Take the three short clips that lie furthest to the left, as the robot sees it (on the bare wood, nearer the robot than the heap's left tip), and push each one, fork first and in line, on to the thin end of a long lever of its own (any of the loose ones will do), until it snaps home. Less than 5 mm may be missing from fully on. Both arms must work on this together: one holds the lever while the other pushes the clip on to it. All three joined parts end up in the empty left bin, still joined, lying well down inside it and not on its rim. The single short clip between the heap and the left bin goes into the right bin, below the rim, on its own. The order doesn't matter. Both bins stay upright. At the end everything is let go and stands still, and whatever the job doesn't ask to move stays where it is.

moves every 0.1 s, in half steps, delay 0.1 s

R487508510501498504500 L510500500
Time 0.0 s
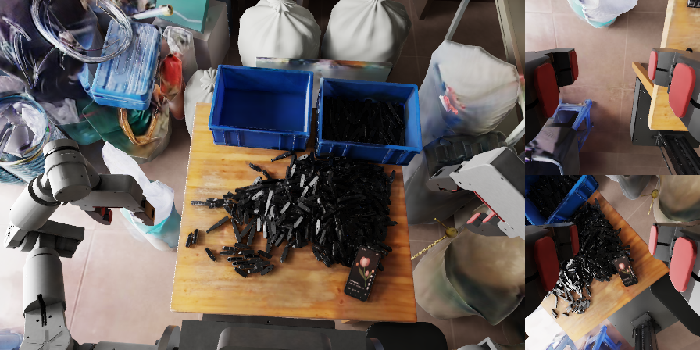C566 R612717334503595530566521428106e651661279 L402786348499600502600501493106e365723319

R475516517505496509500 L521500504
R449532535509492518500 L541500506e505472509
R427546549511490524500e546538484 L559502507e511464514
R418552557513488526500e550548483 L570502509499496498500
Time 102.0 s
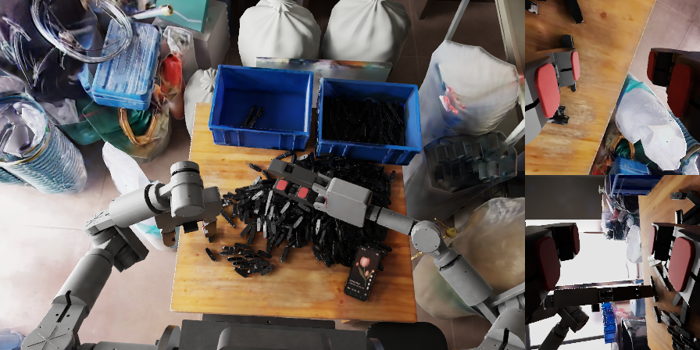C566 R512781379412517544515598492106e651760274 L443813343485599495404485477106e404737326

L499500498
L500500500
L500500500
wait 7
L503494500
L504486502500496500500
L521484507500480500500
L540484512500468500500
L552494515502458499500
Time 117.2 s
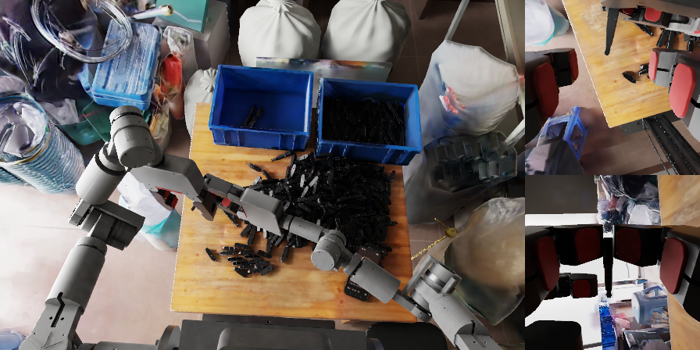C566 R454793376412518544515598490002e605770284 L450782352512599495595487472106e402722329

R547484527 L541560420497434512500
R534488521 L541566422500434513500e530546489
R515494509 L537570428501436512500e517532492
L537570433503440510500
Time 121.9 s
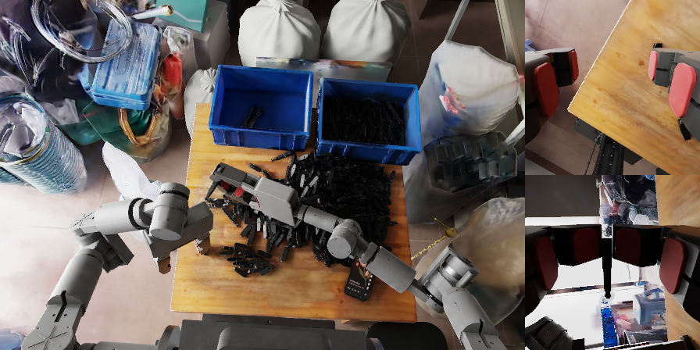C566 R463789383412518544515598490002e613766289 L440813325487599492587515546106e396737326

L495500504
L494500502
L494500502
L497500502
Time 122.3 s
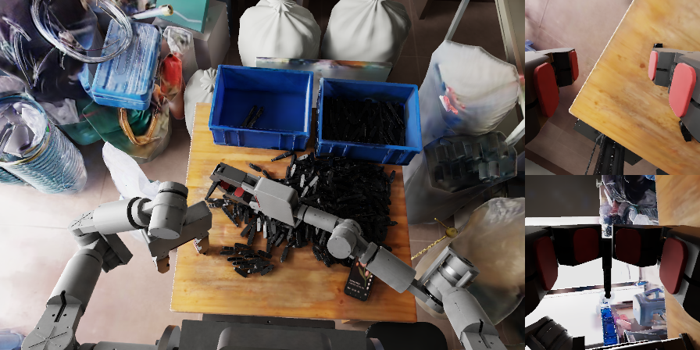C566 R463789383412518544515598490002e613766289 L439813326487599492587515546106e395737326

hold
hold
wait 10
L504494502
L510488503502498499500
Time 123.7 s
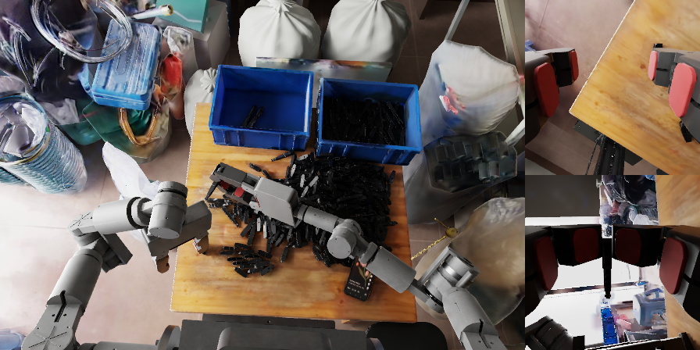C566 R463789383412518544515598490002e613766289 L439813326487599492587515546106e395736326

L526486507505496493500
L545484516507494487500
L556494520509492485500
L560502522509492485500
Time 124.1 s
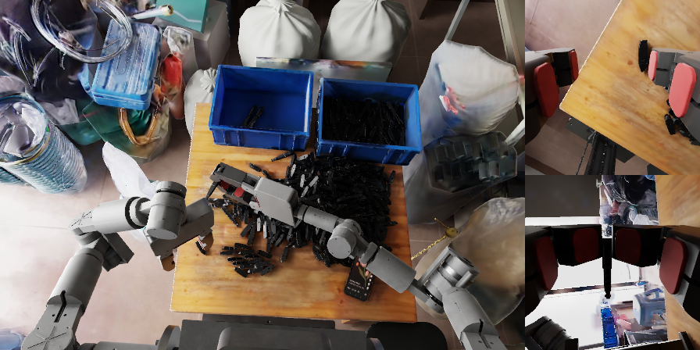C566 R463789383412518544515598490002e613766289 L445810328493600495586509550106e396736326

L544504517507494489500
L525506509505496493500
L511504504
hold
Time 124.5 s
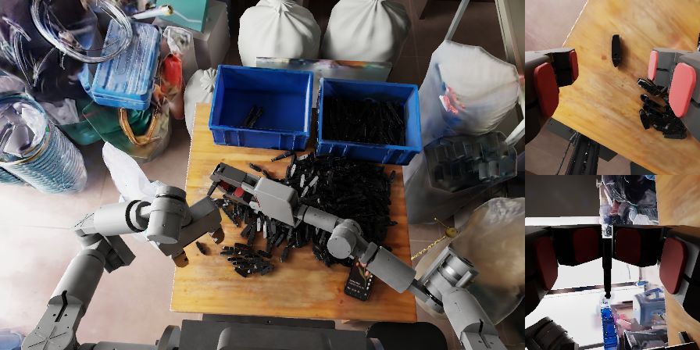C566 R463789383412518544515598490002e613766289 L453811331500600500585500553106e397737326

hold
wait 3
L498500501498502501494
L500502503498502501494
L500502503500502500488
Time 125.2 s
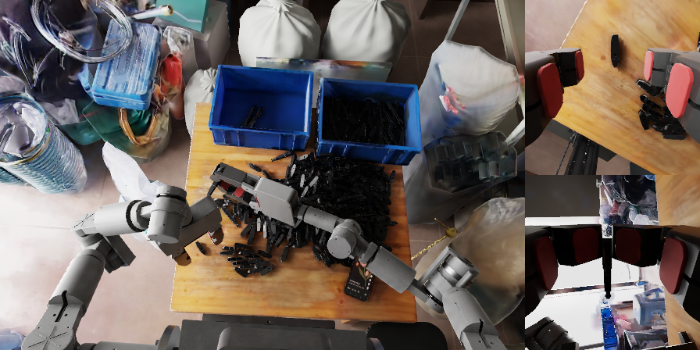C566 R463789383412518544515598490002e613766289 L453811331500600499585501553097e397738325

L502500499500502500488
L500502500500500500488e509512495
L500504500500500500488e509516495
L500508500500502500512
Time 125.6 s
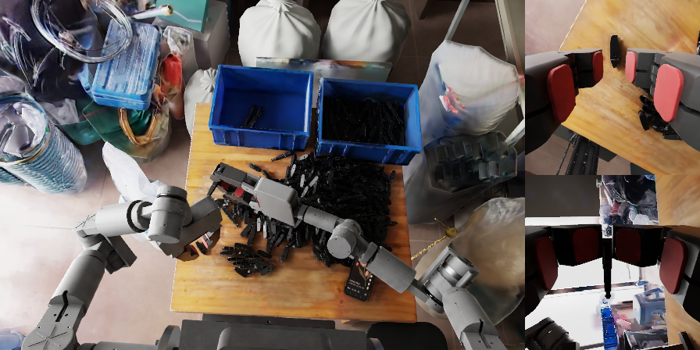C566 R463789383412518544515598490002e613766289 L453811332500600500585500553057e398738325

L500510500500502500488
L500512500500500500514
L500514500500500500494
L500514500
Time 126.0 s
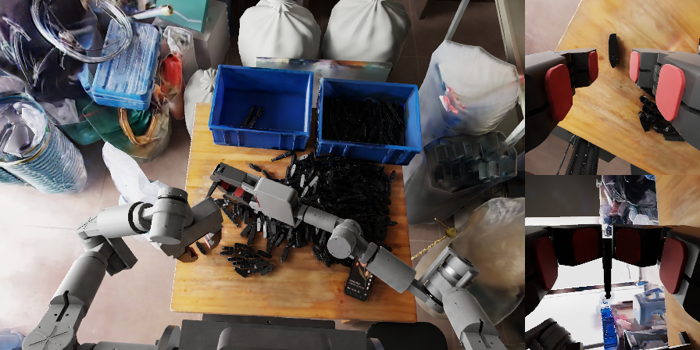C566 R463789383412518544515598490002e613766289 L454813331500600500585500552048e398740324

L500516500500500500505
L500516500e508522491
L500514500e510524490
L498512501498500501509
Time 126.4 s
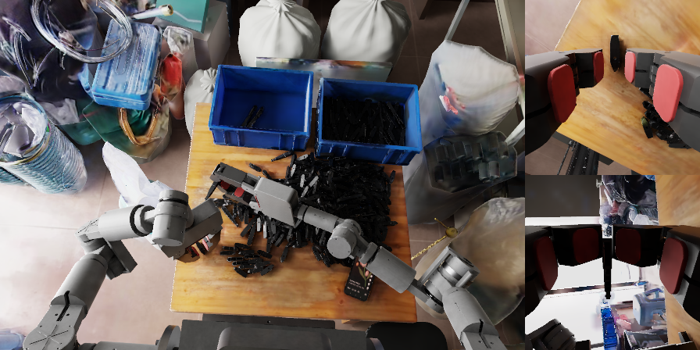C566 R463789383412518544515598490002e613766289 L453817332500600500585500553045e397743323

L500508500500500500505
L499506498
L500506500
L500504500498500501510
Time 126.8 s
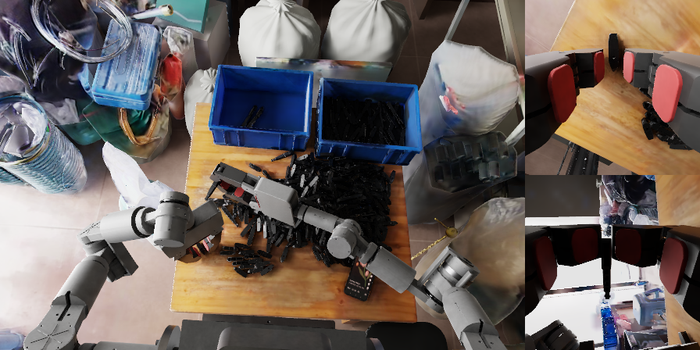C566 R463789383412518544515598490002e613766289 L454818331500600500585500552047e398745322

Le511512494
Le508512494
L500502500500500500508
hold
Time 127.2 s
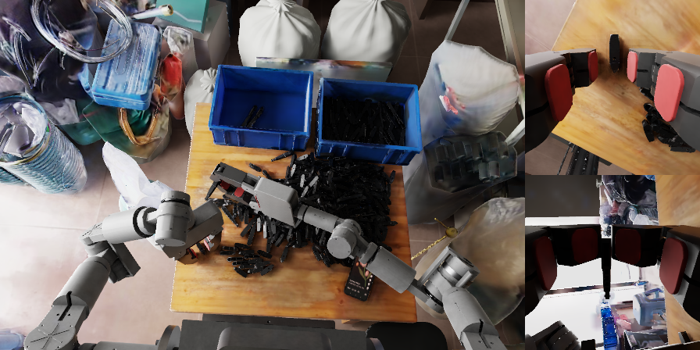C566 R463789383412518544515598490002e613766289 L453819331500600499585501552051e399746322

hold
L500500500500500500505
hold
hold
